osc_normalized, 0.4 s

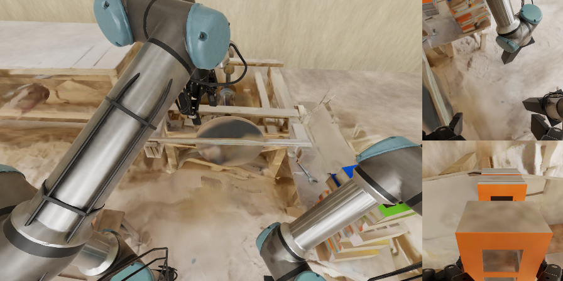R 466 -710 199, 8 53 -85, -99 15 0, 82. L 362 66 533, -13 -22 -97, -91 42 2, 88. Camera -71 37 896, 68 2 -73, 4 -100 1

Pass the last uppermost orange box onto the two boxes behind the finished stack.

[-0.021, -0.005, -0.126, 0.000, 0.000, 0.000, -0.59, 0.000, 0.000, 0.000, 0.000, 0.000, 0.000, -1.00]
